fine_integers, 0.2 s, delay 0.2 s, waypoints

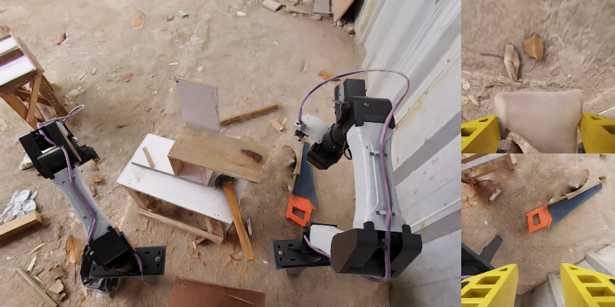R 199 -277 510, 24 7 -97, 74 -66 13, 35. L 407 532 154, 3 1 -100, 60 -80 1, 63. Camera -174 -24 1132, 53 -3 -85, -5 -100 0
19916,-27727,51000,28094,12784,3851,3528,40679,53247,15439,-29736,-9965,-498,6273

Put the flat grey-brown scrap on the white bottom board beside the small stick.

19907,-27675,51032,28058,12758,3880,3489,42067,44979,27534,-31230,-3363,-575,5110
